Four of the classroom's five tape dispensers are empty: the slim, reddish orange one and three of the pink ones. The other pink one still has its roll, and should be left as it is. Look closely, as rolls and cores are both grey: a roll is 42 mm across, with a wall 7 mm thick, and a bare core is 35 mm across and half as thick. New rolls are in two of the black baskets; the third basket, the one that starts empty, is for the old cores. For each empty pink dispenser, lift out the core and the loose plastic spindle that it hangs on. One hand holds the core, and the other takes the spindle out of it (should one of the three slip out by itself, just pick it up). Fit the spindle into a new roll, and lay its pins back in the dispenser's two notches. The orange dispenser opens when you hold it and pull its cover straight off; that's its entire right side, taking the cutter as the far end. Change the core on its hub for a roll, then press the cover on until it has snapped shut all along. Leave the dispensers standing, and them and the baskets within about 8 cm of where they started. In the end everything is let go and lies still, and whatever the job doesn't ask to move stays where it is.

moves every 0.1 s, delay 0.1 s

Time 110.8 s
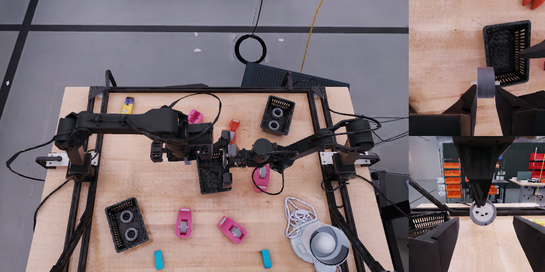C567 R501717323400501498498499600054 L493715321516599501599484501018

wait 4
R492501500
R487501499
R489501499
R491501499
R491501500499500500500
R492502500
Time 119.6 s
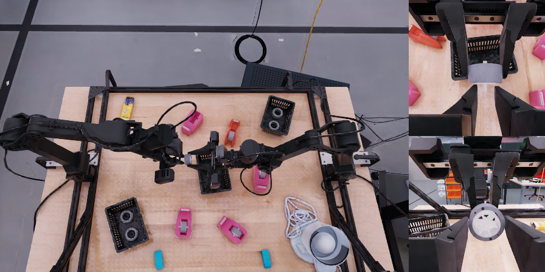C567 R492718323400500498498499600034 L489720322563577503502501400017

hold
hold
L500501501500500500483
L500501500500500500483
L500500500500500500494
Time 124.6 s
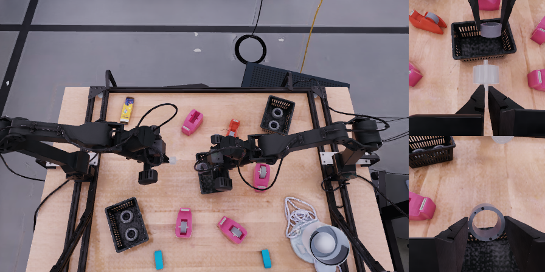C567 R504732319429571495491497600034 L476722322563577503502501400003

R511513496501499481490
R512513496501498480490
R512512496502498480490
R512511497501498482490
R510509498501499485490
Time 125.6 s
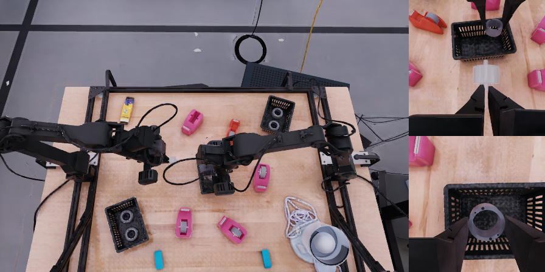C567 R513741317472596497485499599034 L476722322563577503502501400003

R504504499501499493490
R503503498500500495490
R503502499500500496490
R503502499500500496490
R502502500
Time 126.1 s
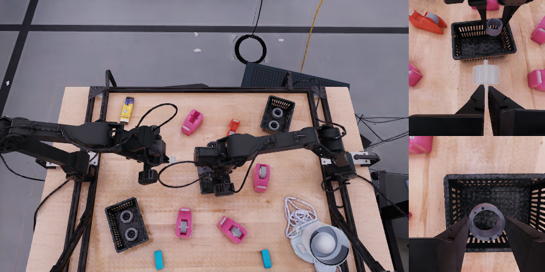C567 R515742316482598497484500599034 L476722322563577503502501400003

hold
hold
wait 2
R500506500
R500512500
R501522500
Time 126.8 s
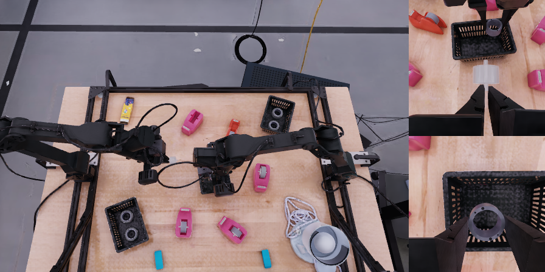C567 R515744316483599497484500599034 L477722322563577503502501400003

R501530500
R500531501
R500526500
R501521500
R500516499
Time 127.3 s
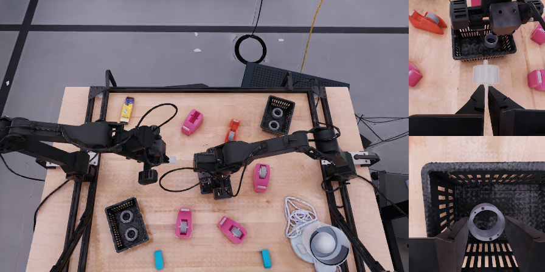C567 R515757316483599497484500599034 L477722322563577503502501400003

R500511500
R500507500
R501503501500500500514
R501501500500500500508
R501500500500500500507
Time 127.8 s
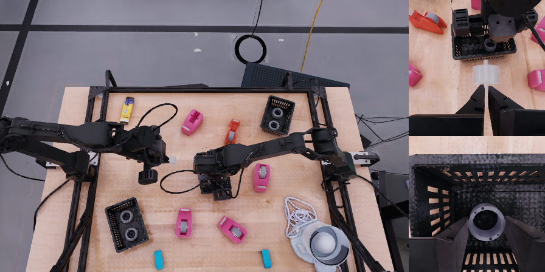C567 R515761316483599497484500599038 L476722322563577503502501400003

hold
hold
hold
R500496501
R500492500
R500480500
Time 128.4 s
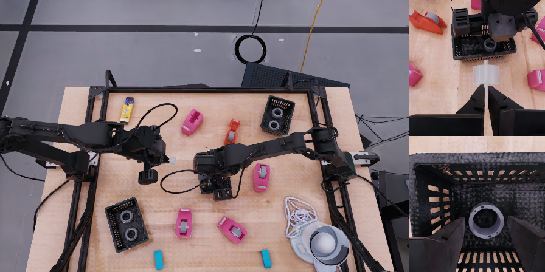C567 R515760316483599497484500599042 L476722322563577503502501400003

R500471500
R500467501
R500468500
R501478500500500500506
R500486500500500500506
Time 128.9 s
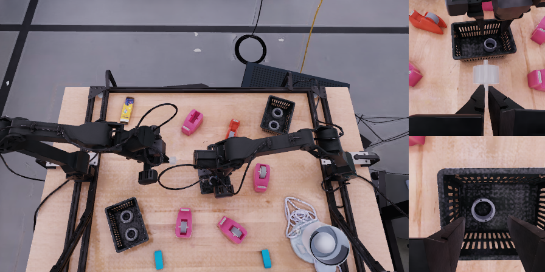C567 R515747316483599497484500599043 L476722322563577503502501400003

R500495501
R500499501
hold
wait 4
R501499504500502500500
R504500515500508499500
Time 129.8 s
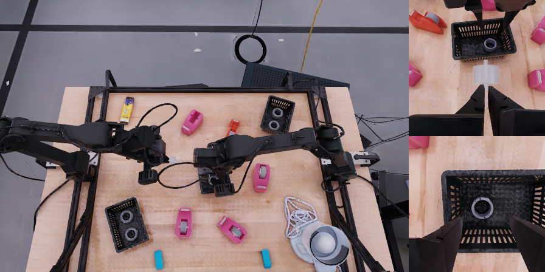C567 R515744316483599497485500599047 L476722322563577503502501400003

R508499531500516499500
R514498546499525499500
R521498558499532499500
R529498565499538499500
R537498569500542499500
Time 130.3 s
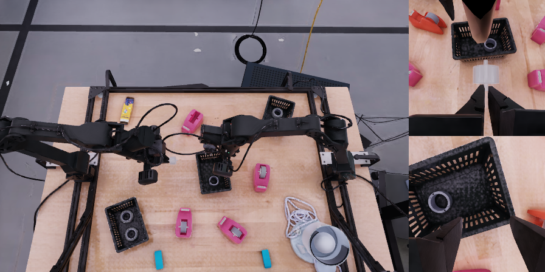C567 R522744337485599503523501597047 L476722322563577503502501400003

R545499570500545499500
R553501567499547499500
R558501562499548500500
R562501555500548500500
R564502547500546500500
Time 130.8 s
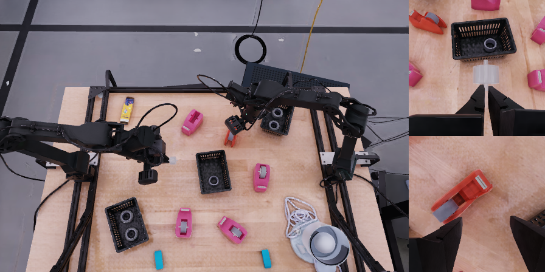C567 R547743371493599512586500551047 L476722322563577503502501400003

R563503538501543500500
R558503529501540501500
R551503521501535501500
R543503515501529500500
R532502510501521500500
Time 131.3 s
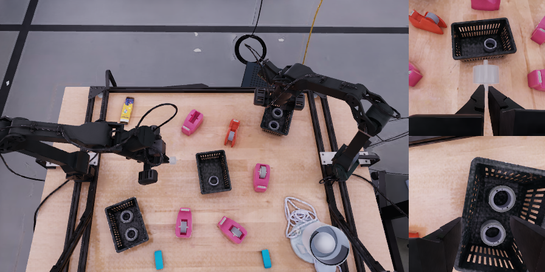C567 R577745387503599516599500483047 L476722322563577503502501400003

R518500505501512500500
R507500502500505500500
hold
hold
hold
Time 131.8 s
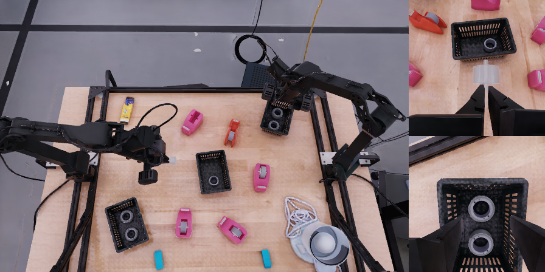C567 R583745388505599516595500469047 L476722322563577503502501400003

hold
R499506500
R499512500
R499521499
R499527500
R499527500
R499524500
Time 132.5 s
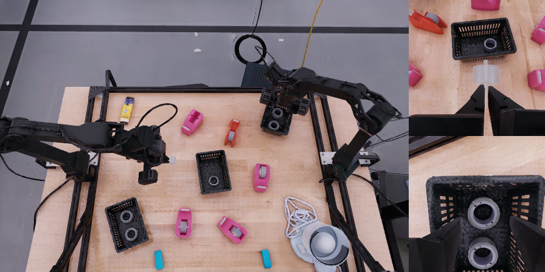C567 R583753389505599516595500469047 L476722322563577503502501400003

R500518500
R501515500
R500510500
R500507499
R500503500
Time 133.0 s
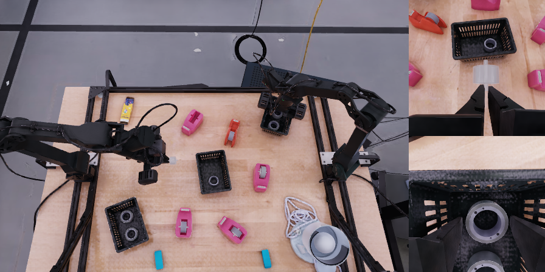C567 R583761388505599516595500469047 L476722322563577503502501400003

hold
R500500499501499500460
R500500499501499500460
R502500499500500500460
R501500500500500500460
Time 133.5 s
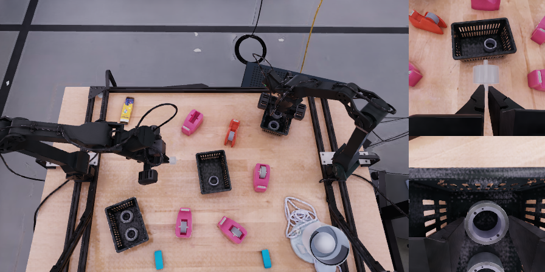C567 R583762388505598517595501469042 L476722322563577503502501400003

R500501500500500500460
R500497499
R500492499
R500482500
R500474500
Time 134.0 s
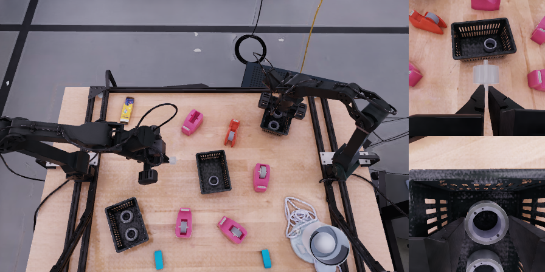C567 R583759388505598517595501469042 L476722322563577503502501400003

R500467499
R501464499
R501466499
R501470500
R500480500
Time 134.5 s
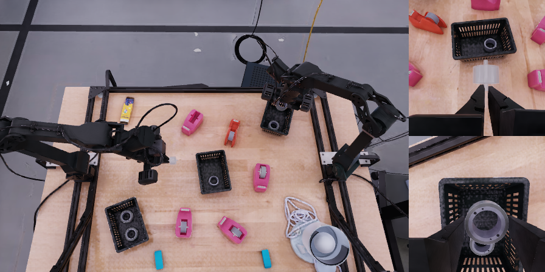C567 R583743388505598517595501469042 L476722322563577503502501400003

R500488500
R500496499
hold
hold
hold
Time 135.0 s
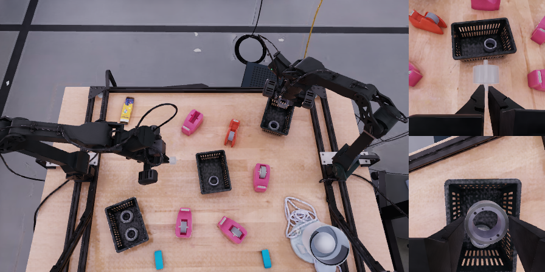C567 R583739388505598517595501469041 L476722322563577503502501400003

R499500500
R495501502501498501490
R488503503502495502490
R482504504504492504490
R476506505505490505490
R471506505506488506490
R465506504508486506490
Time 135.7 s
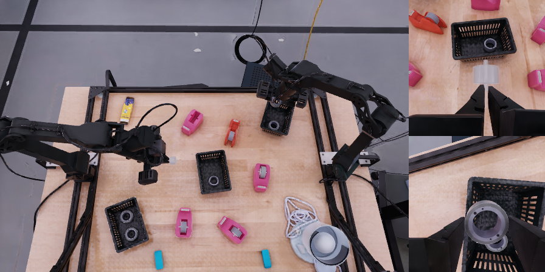C567 R575741390497597523598508480041 L476722322563577503502501400003

R461506503509484507490
R457505501510482508490
R453504498510481509490
R450504495511480509490
R448501491512479510490
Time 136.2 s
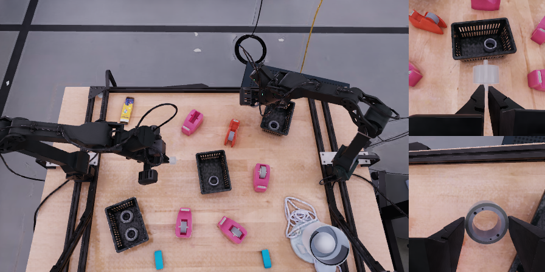C567 R553744391475591533597522512041 L476722322563577503502501400003

R446499487514478510490
R446496483514478511490
R447494478515478512490
R449492473515478512490
R451490469515478512490
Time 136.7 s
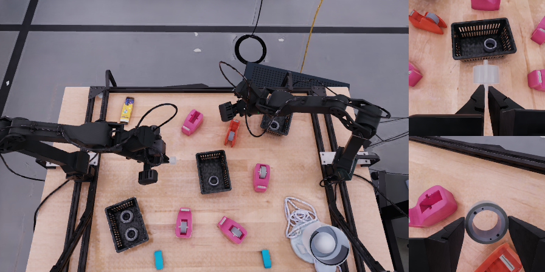C567 R526742382445574538579532553041 L476722322563577503502501400003

R453488465516479513490
R458487461516480513490
R462485458516481513490
R468484457515482513490
R472483455515483513490
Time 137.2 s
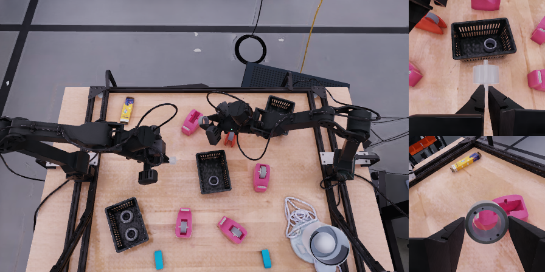C567 R504736364418549529547528584041 L476722322563577503502501400003

R477482455514483514490
R482482455514485514490
R487483457513487513490
R490483459511488512490
R494484463510489512490
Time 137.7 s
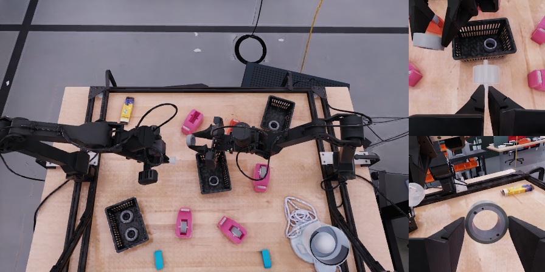C567 R494726341403522513516514598041 L476722322563577503502501400003

R497486466509491511490
R499487469508493510490
R501489474507494508490
R501492480505495506490
R501494485504496505490
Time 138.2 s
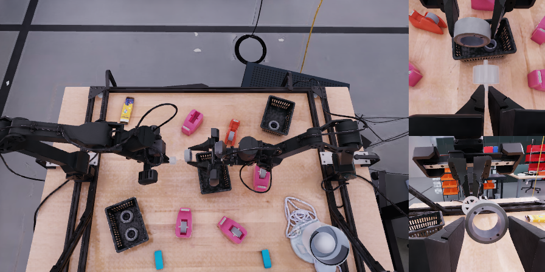C567 R492719326400504501501502600041 L476722322563577503502501400003

R501497492502498503490
R501500497
hold
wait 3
L502500500
L504500500
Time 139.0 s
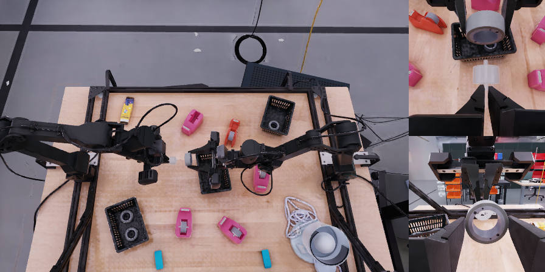C567 R493718323400500498498499600041 L477722322563577503502501400003

L505499500
L506498500
L506498500
L505498500
L504498500
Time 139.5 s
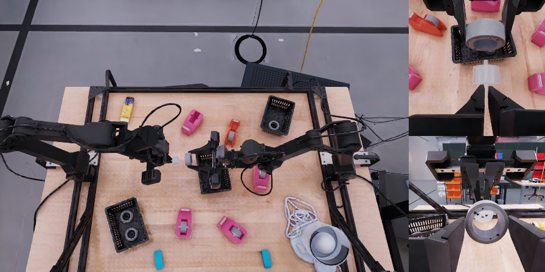C567 R493718323400500498498499600041 L479722322563577503502501400003

L505498500
L505498500
L505499500
L505498500
L504499500
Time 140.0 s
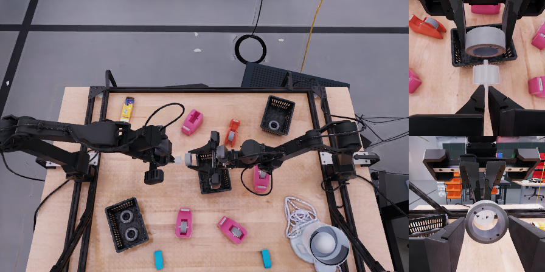C567 R493718323400500498498499600041 L481722322563578503502501400003

L504499500
L505499500
L504498500
L503499501
L502500501
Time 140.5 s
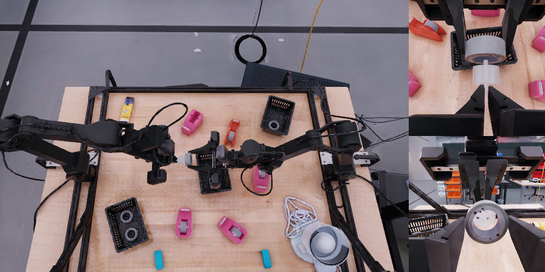C567 R493718323400500498498499600041 L483721322563577503502501400003

L502499500
hold
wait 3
L500499499
L501499498500500499498
L500500499
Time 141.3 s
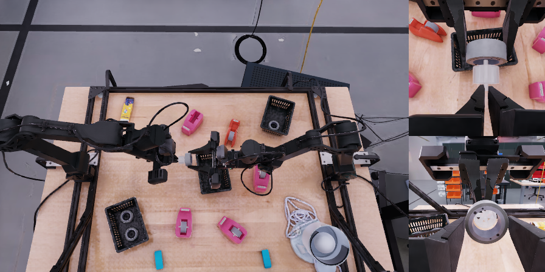C567 R493718323400501498498499600041 L484721322563577503502501400003

hold
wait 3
L500501501
L500500502
hold
hold
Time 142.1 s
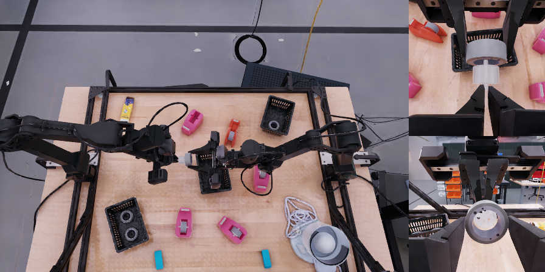C567 R493718323400501498498499600041 L484721322564577503503501400003

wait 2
L502500499
L504499499500501500498
L505498500
L505498500
L505499500
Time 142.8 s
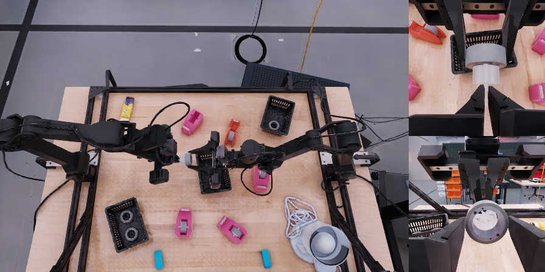C567 R493718323400500498498499600041 L485721322564577502502501400003

L505499500
L505499500
L505499500
L505498501
L504498501
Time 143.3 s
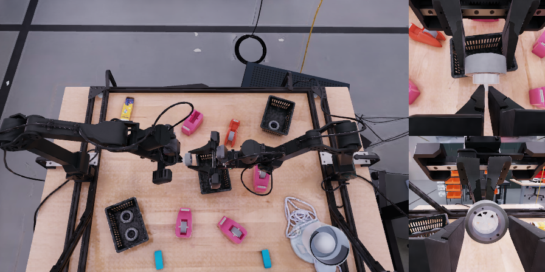C567 R493718323400500498498499600041 L487721322564577502502501400003

L504498500
L504499500
L503499500
L503499500
hold
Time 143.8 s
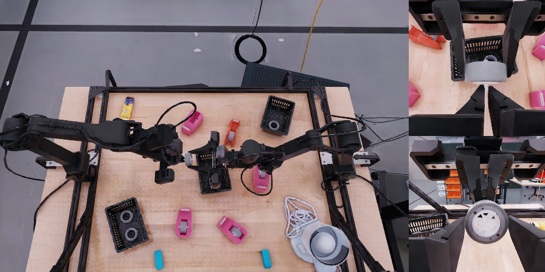C567 R493718323400500498498499600041 L489720322564577502502501400003

hold
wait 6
L500500500500500499514
L500501500500501500510
L500500500500500500507
hold
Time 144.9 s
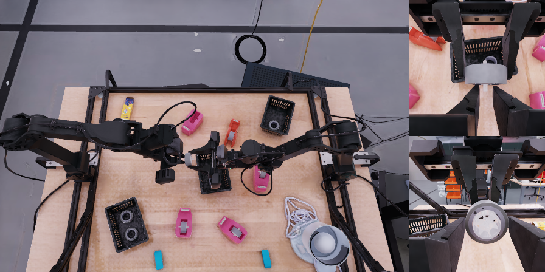C567 R493718323400500498498499600041 L489720322564577502502501400013

hold
hold
L498499500
L497497501
L493493500
L491491500
